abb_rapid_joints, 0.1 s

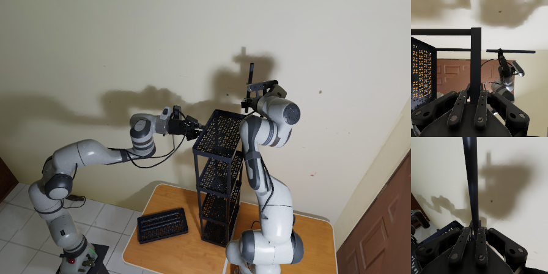R joints 9 -37 -4 -98 21 124 -24, 444 -385 885, 83 39 -39, 43 -90 1, 16. L joints -43 2 -14 -86 -86 144 -5, 337 -201 771, -4 -100 0, 0 0 100, 28. Camera -585 -351 1545, 74 12 -66, 15 -99 -1
T_ROB_R: MoveAbsJ [9.2,-37.1,-4.0,-98.1,20.8,123.7,-23.7], vmax, fine, tool0;
T_ROB_R: g_MoveTo 15.8;
T_ROB_L: MoveAbsJ [-43.3,2.4,-13.7,-86.0,-86.0,144.3,-4.5], vmax, fine, tool0;
T_ROB_L: g_MoveTo 28.0;

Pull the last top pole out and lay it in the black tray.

T_ROB_R: MoveAbsJ [8.8,-39.7,-1.9,-97.1,19.0,119.9,-21.4], vmax, fine, tool0;
T_ROB_R: g_MoveTo 0.0;
T_ROB_L: MoveAbsJ [-43.4,2.4,-13.7,-85.9,-86.0,144.2,-4.6], vmax, fine, tool0;
T_ROB_L: g_MoveTo 0.2;
